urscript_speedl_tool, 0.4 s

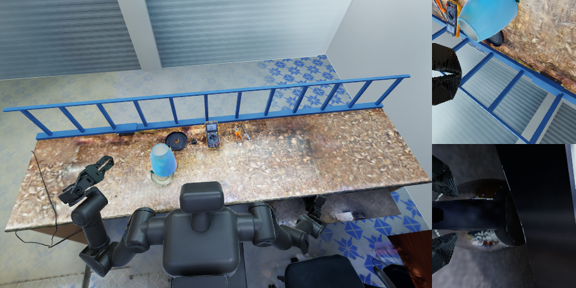R 666 1466 484, 33 57 75, 91 0 -40, 54. L -504 943 495, 20 47 86, -56 -67 49, 0. Camera 1292, 0 85 52, 100 0 0

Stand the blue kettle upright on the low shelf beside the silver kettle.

speedl(in_tool([0.003, -0.001, -0.059, 0.00, 0.00, 0.00]), a=5) # right
rq_move(106) # right
speedl(in_tool([0.000, 0.000, 0.000, 0.00, 0.00, 0.00]), a=5) # left
rq_move(255) # left
